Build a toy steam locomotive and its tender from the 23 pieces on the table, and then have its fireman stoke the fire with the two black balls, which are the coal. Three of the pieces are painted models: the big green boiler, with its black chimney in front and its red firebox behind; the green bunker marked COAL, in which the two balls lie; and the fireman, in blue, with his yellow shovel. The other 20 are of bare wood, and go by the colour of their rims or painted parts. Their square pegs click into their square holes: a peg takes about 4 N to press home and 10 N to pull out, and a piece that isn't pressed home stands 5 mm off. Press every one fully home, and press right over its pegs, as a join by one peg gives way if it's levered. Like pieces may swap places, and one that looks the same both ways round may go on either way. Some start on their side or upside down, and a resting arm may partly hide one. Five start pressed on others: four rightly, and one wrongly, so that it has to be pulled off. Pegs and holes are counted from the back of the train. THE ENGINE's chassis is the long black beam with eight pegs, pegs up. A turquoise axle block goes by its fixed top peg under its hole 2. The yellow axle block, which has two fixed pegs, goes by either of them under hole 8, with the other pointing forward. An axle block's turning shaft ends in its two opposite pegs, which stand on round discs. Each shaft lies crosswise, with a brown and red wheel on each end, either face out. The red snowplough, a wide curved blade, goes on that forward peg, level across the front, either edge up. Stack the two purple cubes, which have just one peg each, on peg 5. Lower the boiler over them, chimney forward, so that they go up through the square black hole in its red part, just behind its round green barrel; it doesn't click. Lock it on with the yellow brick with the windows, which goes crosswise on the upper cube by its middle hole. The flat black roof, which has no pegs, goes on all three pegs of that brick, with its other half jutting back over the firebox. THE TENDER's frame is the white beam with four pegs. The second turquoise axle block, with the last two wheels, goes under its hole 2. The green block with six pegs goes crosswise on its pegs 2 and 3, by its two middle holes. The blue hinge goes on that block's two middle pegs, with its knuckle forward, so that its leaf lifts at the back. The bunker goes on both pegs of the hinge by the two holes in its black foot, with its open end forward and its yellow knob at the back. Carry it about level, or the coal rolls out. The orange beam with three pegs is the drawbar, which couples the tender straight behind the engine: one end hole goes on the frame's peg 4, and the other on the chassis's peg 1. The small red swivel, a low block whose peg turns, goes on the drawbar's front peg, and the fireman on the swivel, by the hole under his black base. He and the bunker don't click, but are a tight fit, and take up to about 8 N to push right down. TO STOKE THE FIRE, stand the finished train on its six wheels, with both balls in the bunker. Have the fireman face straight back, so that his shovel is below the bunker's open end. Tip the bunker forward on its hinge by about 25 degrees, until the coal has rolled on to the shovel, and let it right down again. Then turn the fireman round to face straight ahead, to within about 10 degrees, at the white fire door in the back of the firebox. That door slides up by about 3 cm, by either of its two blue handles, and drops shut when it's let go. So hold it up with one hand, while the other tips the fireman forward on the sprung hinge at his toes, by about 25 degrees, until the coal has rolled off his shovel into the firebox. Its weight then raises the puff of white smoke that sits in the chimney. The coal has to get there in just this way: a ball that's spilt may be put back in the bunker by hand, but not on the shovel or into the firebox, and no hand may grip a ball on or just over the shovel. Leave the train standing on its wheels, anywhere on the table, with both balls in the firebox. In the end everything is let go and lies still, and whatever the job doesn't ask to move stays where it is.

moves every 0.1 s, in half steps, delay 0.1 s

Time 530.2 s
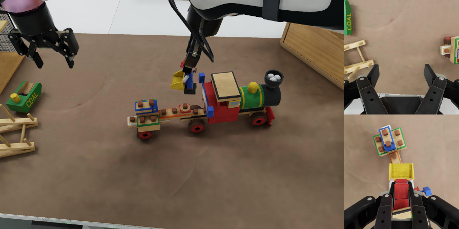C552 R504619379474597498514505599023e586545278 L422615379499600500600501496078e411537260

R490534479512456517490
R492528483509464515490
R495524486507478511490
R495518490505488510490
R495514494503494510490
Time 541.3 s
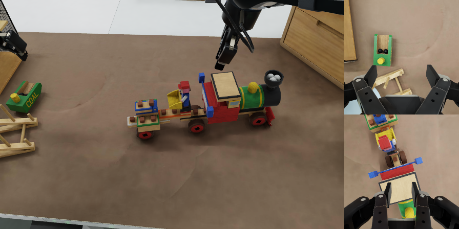C552 R527617382478598500520505598037e590542272 L383621397505596527599500485084e405537265

R599488511493528487500 L438568550524508496500
R601490511493526487500 L446580545524508496500
R599492511493526487500 L454586540524508496500
R599492511493526489500 L465596533520506498500
R600492513495526488500 L474600526518506498500
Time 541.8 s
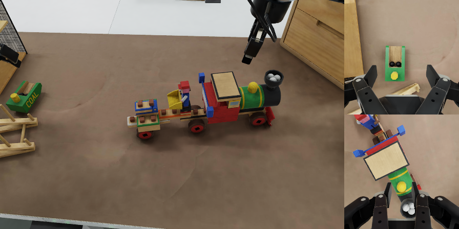C552 R545616386485599500535505593037e592541271 L372633404509592539598499479084e401537271

R600492513495526488500 L482604522516504499500
R599492511495526488500 L490590517512502501500
R599492511495526488500 L493576513506500501500
R597492511495526488500 L495562513
R597492511495526488500 L497540512
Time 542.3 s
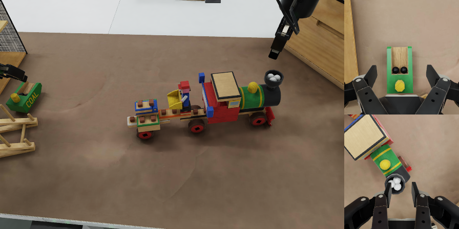C552 R564616390491600501548504587037e594541271 L369649406511589544597499476084e399539279

R598494513495526488500 L497524510
R591494512495526488500 L497514510
R567496510495520490500 L499508508
R555496509495516492500 L499508508
R545498510495514494500 L499508508
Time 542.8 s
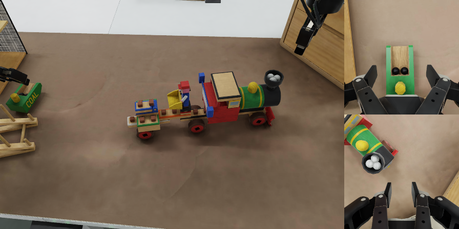C552 R580616392496600501560501580037e597541271 L369651406511589544597500476084e398539282

R543498510495512494500 L499510506
R541500510496512496500 L498510504
R535500511496510496500 L498506502
R529500509496510496500
R525500510496508496500
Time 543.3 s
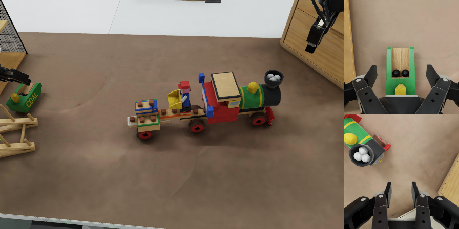C552 R587615393498600502564500577037e597541271 L369653407510588546597500477084e398540283

R523500508496508496500
R523500508496508496500
R523500508496508496500
R517500506496506496500
R511502505496506498500
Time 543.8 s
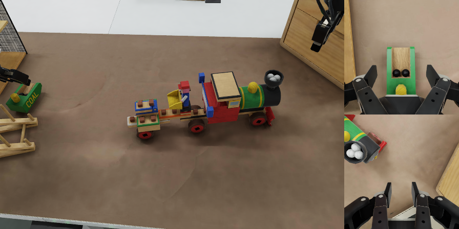C552 R591615394500600502565499576037e598542272 L369653407510588546597500477084e398540283

R506502503496504498500
R504502504496504498500
R504500504496504498500
R504500504496504498500
R504500504
R502500504
hold
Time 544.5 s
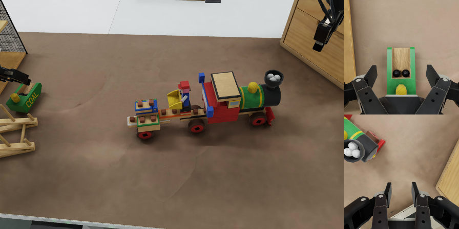C552 R592615394500600501567499574037e598542273 L369653407510588546597500477084e398540283

hold
hold
hold
hold
hold
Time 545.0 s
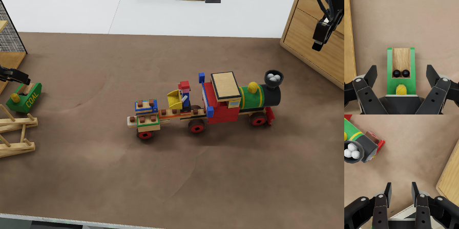C552 R592615395500600500567500574037e598542274 L369652407510588546597501477084e398540283

hold
L500520498
L498538500
L498558500
L498570500
L496562502
L496558504
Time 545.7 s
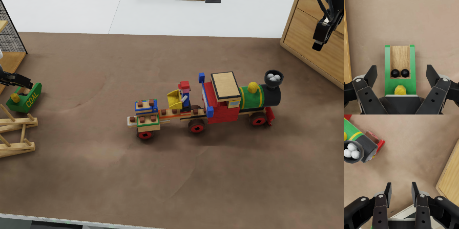C552 R592615395500600500567500574037e598542274 L369658407512588546597499477084e398541285

L494548505
L494542505
L494538505
L495534507
L493528507
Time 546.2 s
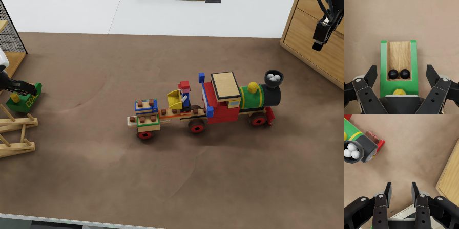C552 R592615395500600500567500574037e598542274 L369665407512588545597499476084e397542290

L493524507
L493524507
L491524507
L491526507
L491522507
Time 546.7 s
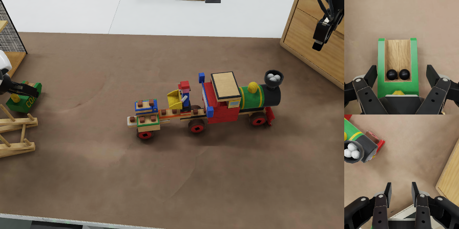C552 R592615395500600500567499574037e598542274 L370667407512588545597499476084e397543292

L491518509
L491514509
L491512509
L489510509
L489510509
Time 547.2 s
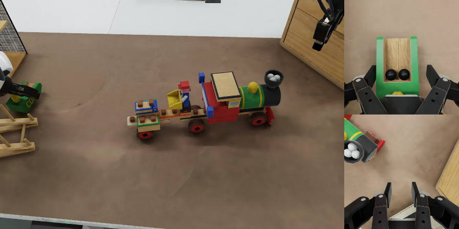C552 R592615395500600500567500574037e598542274 L370668406512588545597499476084e397543293

L491510509
L495508507
L496504504502500500460
L500502502502500500460
L500498500500500500460
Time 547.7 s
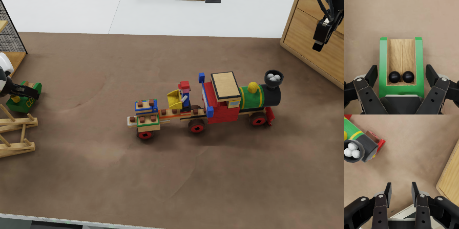C552 R592615395501600500567500574037e598542273 L368670408511588546597500477074e396544294

L502498498500500500460
L500498498500500500460
L502498498500500500460
L502498498500500500460
hold
